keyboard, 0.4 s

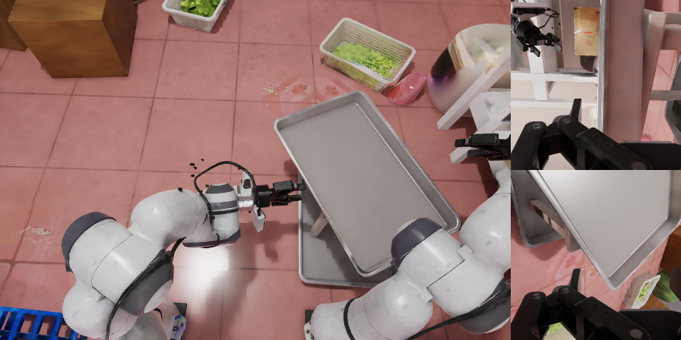R 613 772 462, -57 73 37, -79 -62 0, 88. L 185 961 401, 99 -2 11, 2 100 0, 88. Camera 1259, 2 89 45, 100 -3 0

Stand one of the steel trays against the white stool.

L> d17 w1
